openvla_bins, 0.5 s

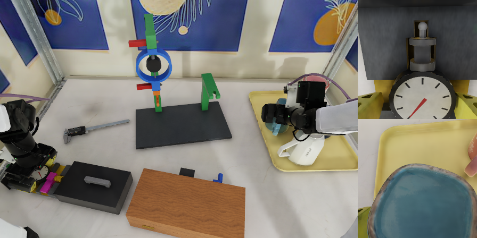R 352 -19 771, 8 -12 99, 100 5 -7, 92. L -404 164 656, -14 67 73, 23 -69 69, 65. Camera 606, -1 -70 -71

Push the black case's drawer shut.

126 136 101 124 128 128 254 79 99 118 131 117 135 176
